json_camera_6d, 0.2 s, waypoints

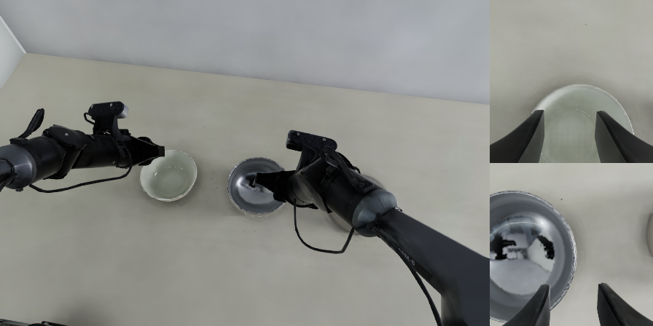R 95 56 672, -6 15 99, 97 24 2, 34. L -205 -26 724, 37 -3 93, 93 2 -37, 36. Camera 728, 0 -50 -86
{"right": {"position": [0.095, 0.056, 0.672], "rotation": [0.235, -0.959, 0.161, 0.970, 0.241, 0.023], "gripper": 0.034}, "left": {"position": [-0.205, -0.026, 0.724], "rotation": [0.004, -0.999, -0.039, 0.930, 0.018, -0.367], "gripper": 0.036}}

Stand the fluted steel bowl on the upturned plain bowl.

{"right": {"position": [0.095, 0.055, 0.671], "rotation": [0.235, -0.959, 0.161, 0.970, 0.241, 0.023], "gripper": 0.035}, "left": {"position": [-0.249, 0.003, 0.719], "rotation": [0.134, -0.990, -0.044, 0.904, 0.140, -0.403], "gripper": 0.036}}
